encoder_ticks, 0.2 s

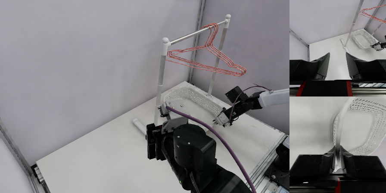R joints -1 84 43 -18 -25 -91, 342 -268 66, 47 42 -77, 85 1 53, 13. L joints -1 51 74 -34 21 4, 276 248 407, 92 -36 -15, -37 -93 0, 56. Camera 15 521 829, 60 -52 -61, -65 -76 0
2041,3004,2542,1838,1758,1016,13,2041,2627,2892,1666,2286,2092,56

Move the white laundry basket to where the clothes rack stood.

2042,2940,2568,1738,1766,1016,0,2041,2627,2892,1666,2286,2092,56
